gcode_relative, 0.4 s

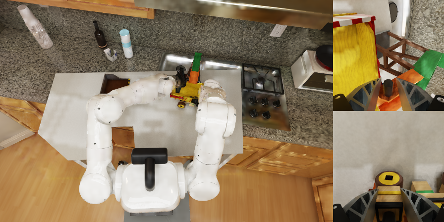R 461 -298 90, 27 -8 -96, 24 97 -1, 31. L 602 -203 176, 61 -53 -59, 61 -15 77, 23. Camera -117 -39 1085, 48 -3 -88, -3 -100 2

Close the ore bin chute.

T1 G91 G1 X0.0 Y0.0 Z0.0 A0.0 B0.0 C0.0 S0.0
T2 G91 G1 X3.1 Y-2.5 Z-2.9 A-0.1 B-0.1 C0.1 S17.5
